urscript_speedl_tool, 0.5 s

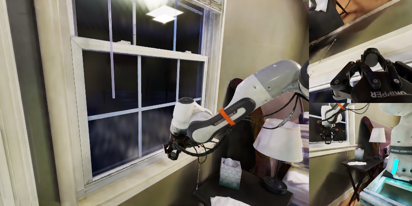R 108 444 748, -9 95 29, -97 -2 -26, 46. Camera 680, 0 20 98, 100 -1 0

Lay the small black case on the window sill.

speedl(in_tool([0.010, 0.014, 0.041, 0.00, 0.00, 0.00]), a=5)
rq_move(235)
